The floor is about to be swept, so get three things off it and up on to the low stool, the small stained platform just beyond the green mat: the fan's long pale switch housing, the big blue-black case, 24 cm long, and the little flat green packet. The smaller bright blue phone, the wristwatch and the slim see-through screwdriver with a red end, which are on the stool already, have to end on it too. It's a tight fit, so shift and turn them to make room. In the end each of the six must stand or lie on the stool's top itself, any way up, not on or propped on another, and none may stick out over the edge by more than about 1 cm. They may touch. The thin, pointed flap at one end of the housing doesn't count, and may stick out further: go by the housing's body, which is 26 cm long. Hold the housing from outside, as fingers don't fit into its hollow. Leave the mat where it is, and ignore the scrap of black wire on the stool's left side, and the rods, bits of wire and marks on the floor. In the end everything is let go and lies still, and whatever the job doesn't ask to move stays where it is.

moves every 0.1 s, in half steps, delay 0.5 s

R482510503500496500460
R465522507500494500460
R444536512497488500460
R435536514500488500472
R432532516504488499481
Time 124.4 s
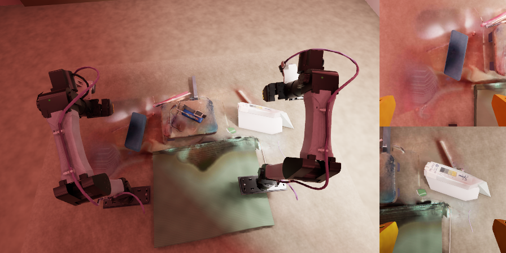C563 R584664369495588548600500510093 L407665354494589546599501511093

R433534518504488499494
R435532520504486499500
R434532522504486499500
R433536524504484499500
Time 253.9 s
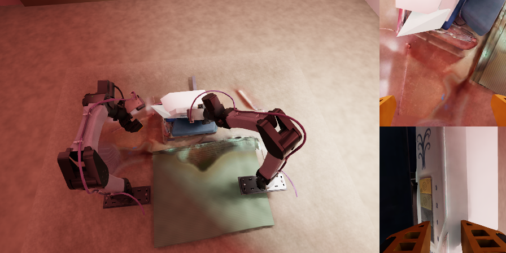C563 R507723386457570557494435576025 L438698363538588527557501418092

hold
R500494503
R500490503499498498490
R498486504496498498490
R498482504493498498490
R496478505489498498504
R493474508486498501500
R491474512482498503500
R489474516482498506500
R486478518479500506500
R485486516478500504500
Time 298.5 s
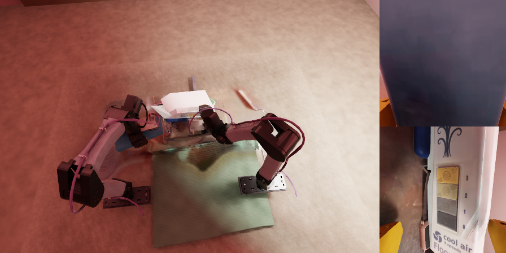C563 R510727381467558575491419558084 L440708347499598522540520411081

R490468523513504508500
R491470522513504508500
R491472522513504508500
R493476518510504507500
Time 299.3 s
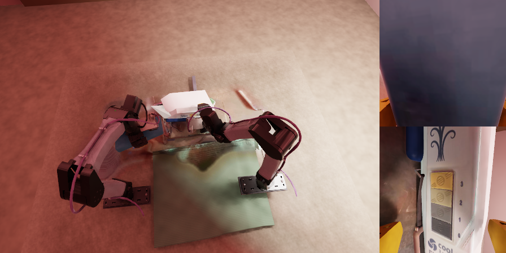C563 R509726384466555576492418556084 L440708347499598522540520410081

hold
hold
hold
hold
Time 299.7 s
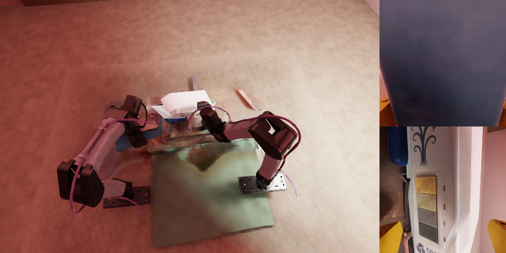C563 R508723385466552578494416553084 L440708347499598521540520410081

hold
hold
R498506504
R494510509
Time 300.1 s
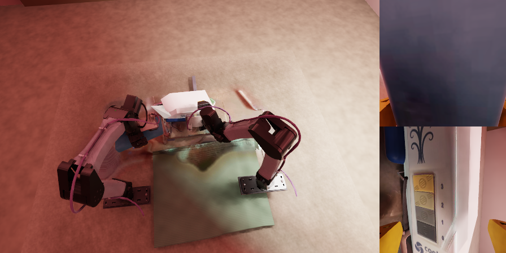C563 R508723386467552579495415553084 L440709347499598521540520410081

R494510509
R496512511
R496508511
R494508512
R494508512
R493506508
R493504508
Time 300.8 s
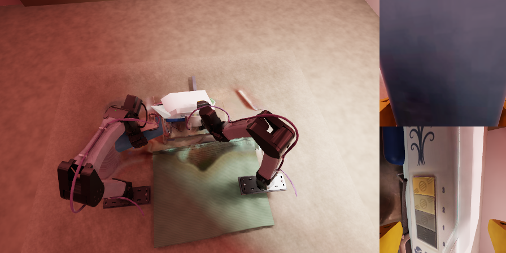C563 R508725387467552579494416553084 L440709347499598521540520410081

R494502505
R494502502
R496502501
R496504498
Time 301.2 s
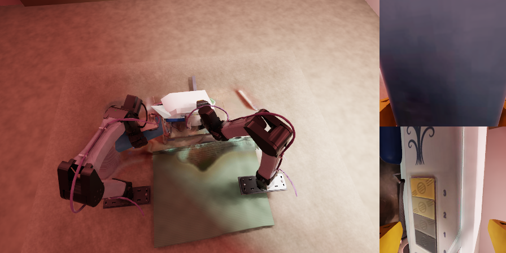C563 R508726389468552579494416553084 L440709347499598521540520410081

R496504498
R496502498
hold
hold
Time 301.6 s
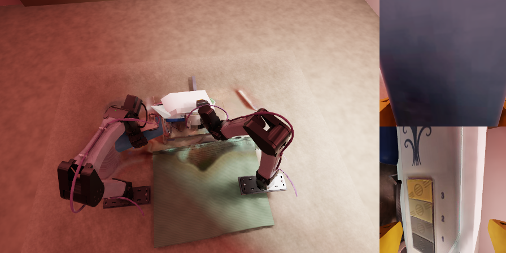C563 R507726389468552579494415553084 L440709347499598521540520410081

R497504502
R496506505
R496506508
R494504509
R493500508
R495500506
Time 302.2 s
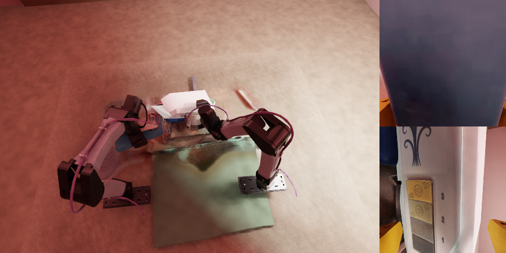C563 R507726389468552579494415553084 L440709347499598521540520410081

R495500504
R497500502
hold
hold
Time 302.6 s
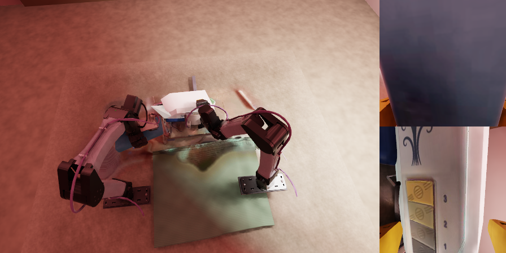C563 R507727391467552579495415553084 L440709347499598521540520410081

hold
hold
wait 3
R500500503
R499500506
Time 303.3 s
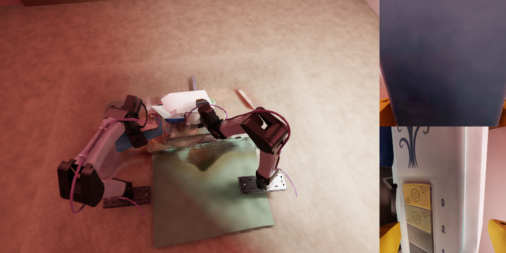C563 R506727391467552579494415553084 L440709347499598521540520410081

R499500506
R501502504
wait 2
R502506499
R502508496
R504510495500500500494
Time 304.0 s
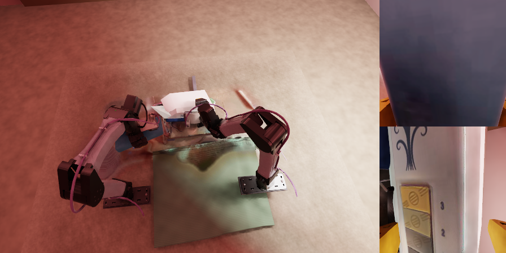C563 R506727392467551579495415553084 L440709347499598521540520410081

R502512493500500500494
R503512490500500500490
R503512490500500500493
R503510488500500500491
R503510488500500500494
R503508488501500502491
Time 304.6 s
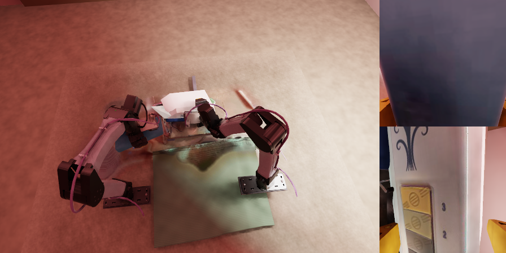C563 R506728392467552579494416553078 L440709347499598521540520410081

R503506488501502502494
R502504489501502502478
R503502490501502502479
R504502489501502502479
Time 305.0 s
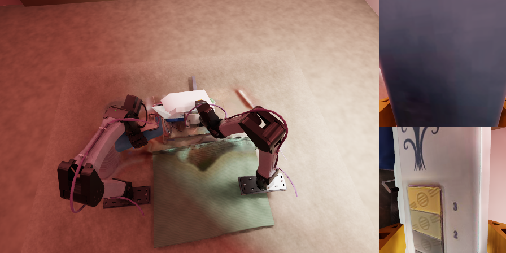C563 R506729392467552578494416554067 L440709347499598521540520410081

R506502491501502502479
R504502492
R502502493
R502502493
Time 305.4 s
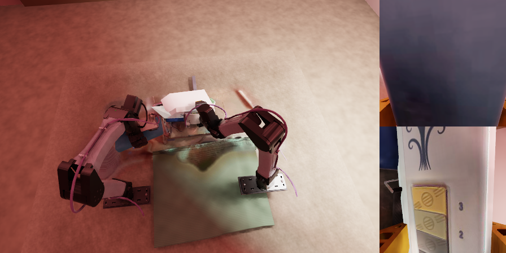C563 R506729392467553578494416554064 L440709347499598521540520410081

R502502496
R502502496
R502502496
R502502496
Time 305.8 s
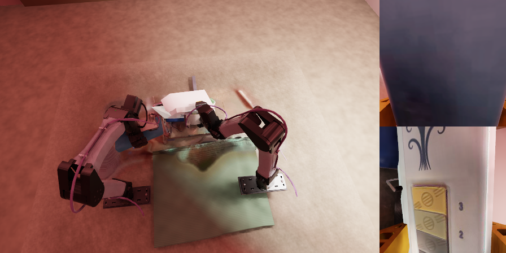C563 R506729392466551579494415553064 L440709347499598521540520410081

hold
hold
hold
hold
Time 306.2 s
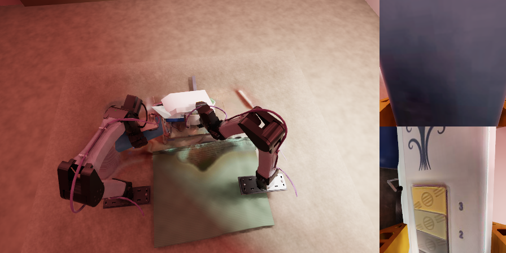C563 R506729391467551579495415553064 L440709347499598521540520410081

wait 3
R500500497496500501490
R498498497491500502490
R496496495487500500490
R494494495483500498490
R492492496480500497490
R489490498478500497490
R489490496475498497490
R489490496474496495490
R489490496472496496490
R490490493471494495490
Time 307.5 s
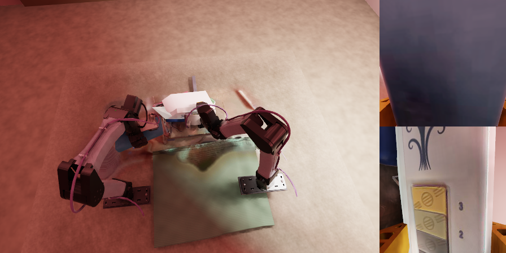C563 R507728390469556577495418557064 L440709347499598521540520410081

R490492493471492495490
R491492492472490493490
R491492492475488494490
R493494490476488495490
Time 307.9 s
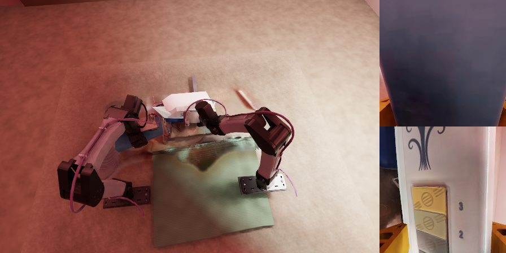C563 R507727389471563572496424565064 L440709347499598521540520410081

R494496492481488495490
R494496492482488496490
R492498493486488495490
R491498494490488497490
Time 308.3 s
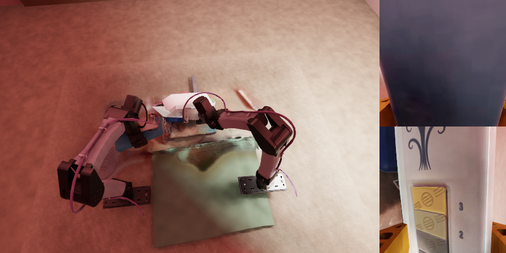C563 R506725389473571565497432573063 L440709347499598521540520410081

R491498494490488497490
R492498496493488498490
R491500494493488498490
R492502496496490498490
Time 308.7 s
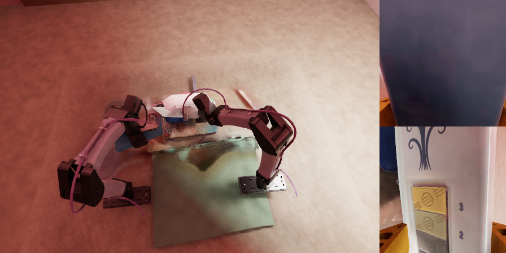C563 R506724389473574561497436577063 L440709347499598521540520410081

R493502498499492498490
R493502498500492497490
R494504499500494497490
R494504499
